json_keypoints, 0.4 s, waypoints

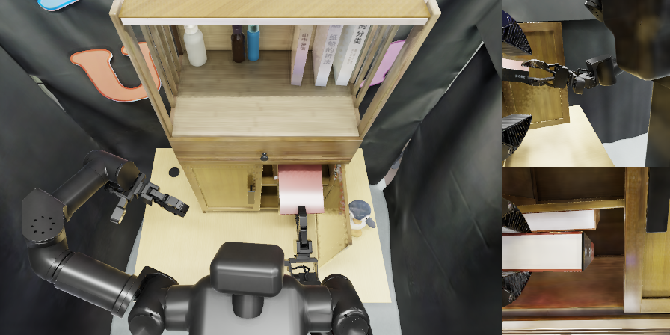R 332 -181 395, 96 2 28, -28 -2 96, 38. L 296 220 472, -35 -87 -34, 13 31 -94, 69. Camera -19 -11 1423, 45 1 -89, 1 -100 -1
{"right": {"points": [216.3, -184.0, 362.0, 339.5, -180.7, 367.5, 323.6, -182.0, 422.9]}, "left": {"points": [337.7, 324.4, 512.7, 301.5, 233.7, 430.1, 290.0, 205.7, 513.7]}}

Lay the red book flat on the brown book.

{"right": {"points": [297.8, -180.9, 427.8, 417.4, -171.3, 418.3, 417.4, -171.3, 438.3]}, "left": {"points": [337.7, 324.3, 512.6, 301.5, 233.6, 429.8, 289.9, 205.5, 514.0]}}
